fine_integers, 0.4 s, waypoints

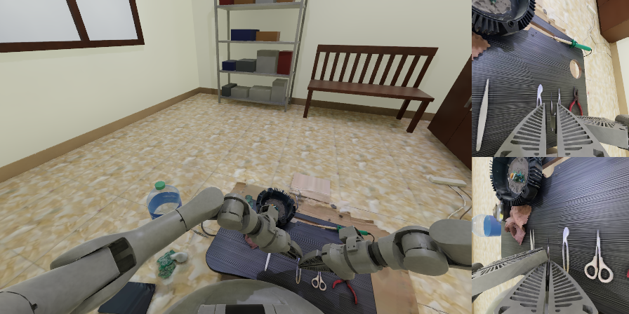R 382 -208 67, 31 54 -78, -31 -72 -62, 2. L 410 -197 71, 4 -68 -74, -30 -71 64, 18. Base. Camera 36 26 727, 84 -1 -54, -1 -100 1
38168,-20847,6686,-24341,5269,-2621,245,40987,-19660,7094,23803,-3499,1866,1764,0,0,0

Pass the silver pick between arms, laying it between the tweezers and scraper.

38155,-20843,6680,-24330,5263,-2634,0,41066,-20545,6293,23793,-3484,1882,1805,0,0,0
